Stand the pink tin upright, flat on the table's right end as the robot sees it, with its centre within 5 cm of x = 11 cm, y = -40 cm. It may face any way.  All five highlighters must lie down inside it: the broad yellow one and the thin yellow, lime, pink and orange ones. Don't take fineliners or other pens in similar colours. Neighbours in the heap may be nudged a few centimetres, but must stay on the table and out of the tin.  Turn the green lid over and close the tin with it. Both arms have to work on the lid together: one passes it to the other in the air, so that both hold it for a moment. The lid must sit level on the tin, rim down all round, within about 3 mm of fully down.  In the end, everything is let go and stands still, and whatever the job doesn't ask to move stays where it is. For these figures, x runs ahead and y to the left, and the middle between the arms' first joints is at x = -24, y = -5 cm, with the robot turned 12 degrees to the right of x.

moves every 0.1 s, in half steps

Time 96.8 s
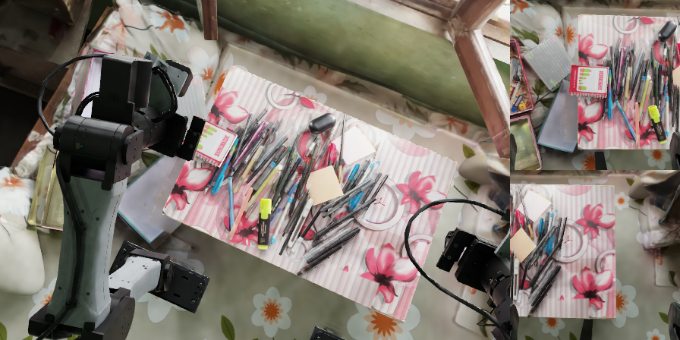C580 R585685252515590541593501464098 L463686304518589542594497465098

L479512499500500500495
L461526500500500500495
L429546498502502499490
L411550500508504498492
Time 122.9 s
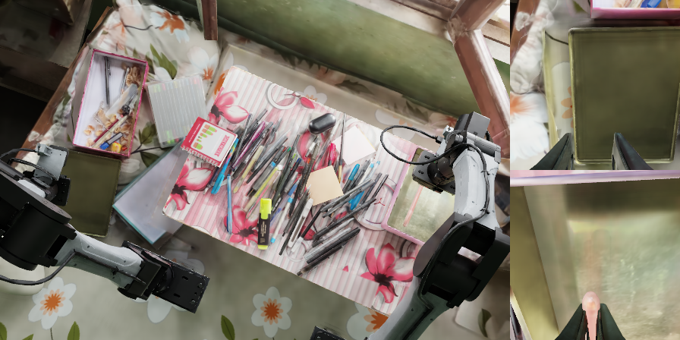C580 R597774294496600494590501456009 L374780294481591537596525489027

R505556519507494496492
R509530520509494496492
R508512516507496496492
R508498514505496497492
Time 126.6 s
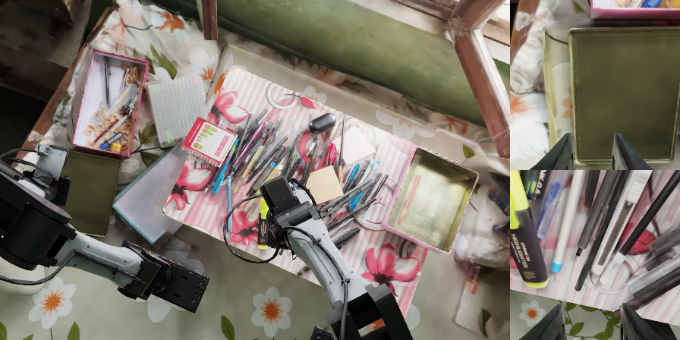C580 R516764260502600495600498492037 L374780294481591537596525489027

R404532471505500505500
R431542489503506503500
R450550499501510502500
R471528508503512503500
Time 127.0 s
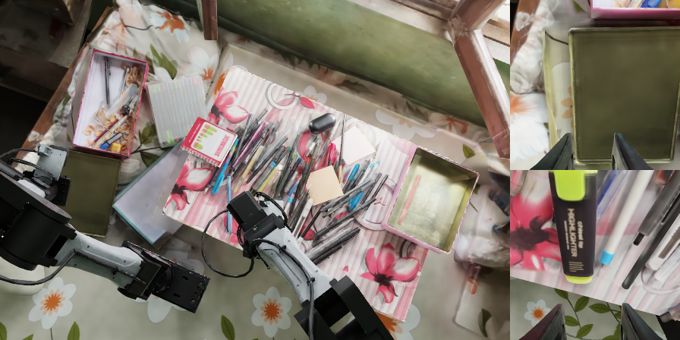C580 R502771256502600495600498496037 L374780294481591537596525489027

R483510513503510505500
R490498511503508505500
R493496506501506504500
hold
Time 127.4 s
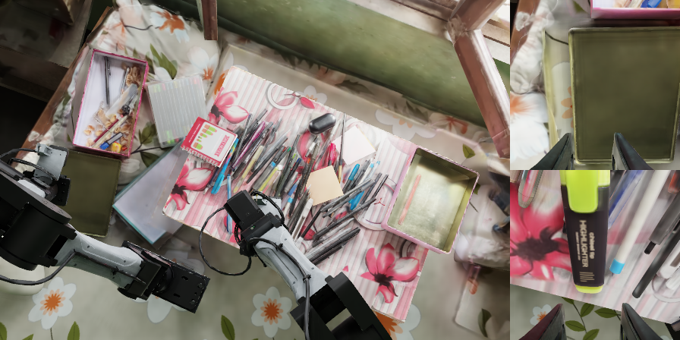C580 R501772257501600497600499495037 L374780294481591537596525489027

hold
hold
R499516502
R498532507501500502500
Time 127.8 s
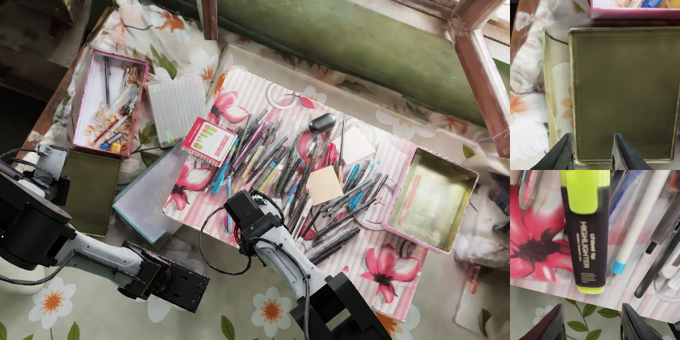C580 R501773257501600497600499493037 L374780294481591537596525489027

R500548506
R501554504
R502546499
R505538497
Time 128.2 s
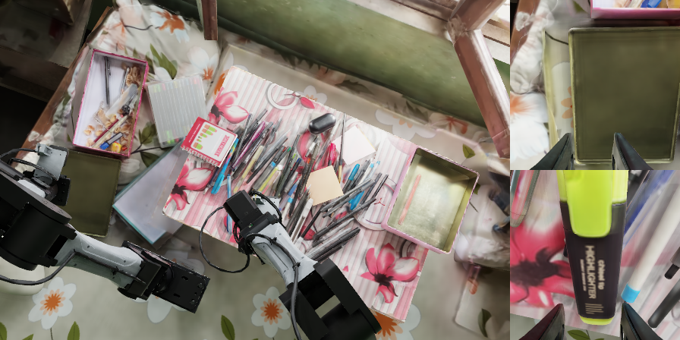C580 R500780258500600497600500493037 L374780294481591537596525489027

R505524497
R507516496
R506510492
R510510489
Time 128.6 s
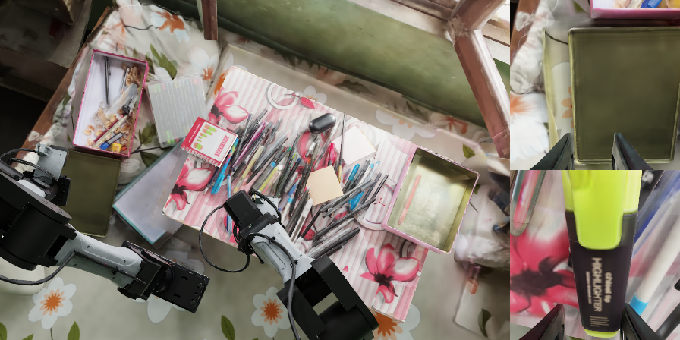C580 R499781259499600499600501493038 L374780294481591537596525489027

R510510489
R512510489
R510508489
R507504494
